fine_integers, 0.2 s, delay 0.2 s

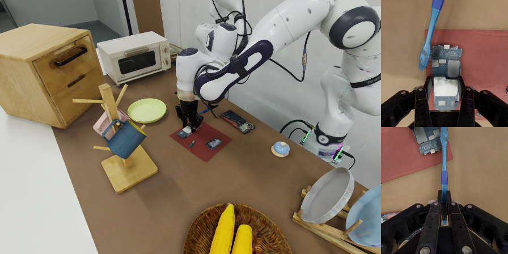R 349 -14 52, 24 5 -97, -14 -99 -8, 9. L 489 9 13, 0 0 -100, -19 98 0, 47. Camera 898 574 638, -44 -60 -67, -80 59 0
34870,-1374,5236,-30444,2240,-3668,856,48939,932,1299,2992,-31255,65,4673

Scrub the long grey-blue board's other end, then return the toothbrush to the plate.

39149,-6834,8113,-30672,1482,-4156,2,48948,1137,4055,2997,-31266,28,4645
